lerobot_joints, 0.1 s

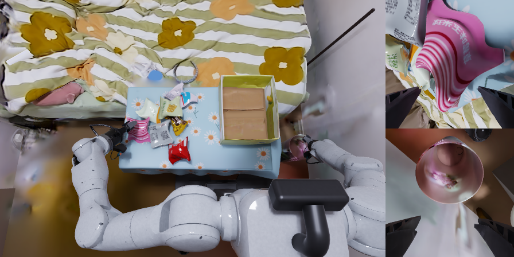R joints -63 -52 -6 -33 -43 2 11, 302 -493 -197, 29 -29 -91, 71 70 0, 79. L joints 118 -28 -99 -67 94 -42 30, 334 503 61, 60 -37 -71, -30 72 -63, 79. Camera 80 203 1061, 24 0 -97, 1 -100 0
{"right_j1.pos": -63.4, "right_j2.pos": -51.7, "right_j3.pos": -6.1, "right_j4.pos": -33.4, "right_j5.pos": -43.3, "right_j6.pos": 2.5, "right_j7.pos": 10.8, "right_grip.pos": 100, "left_j1.pos": 117.6, "left_j2.pos": -27.7, "left_j3.pos": -98.6, "left_j4.pos": -66.5, "left_j5.pos": 93.5, "left_j6.pos": -41.6, "left_j7.pos": 30.1, "left_grip.pos": 100}

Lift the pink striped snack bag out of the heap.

{"right_j1.pos": -63.4, "right_j2.pos": -51.7, "right_j3.pos": -6.1, "right_j4.pos": -33.4, "right_j5.pos": -43.3, "right_j6.pos": 2.5, "right_j7.pos": 10.8, "right_grip.pos": 100, "left_j1.pos": 116.9, "left_j2.pos": -27.8, "left_j3.pos": -98.0, "left_j4.pos": -66.2, "left_j5.pos": 93.4, "left_j6.pos": -41.6, "left_j7.pos": 29.9, "left_grip.pos": 100}
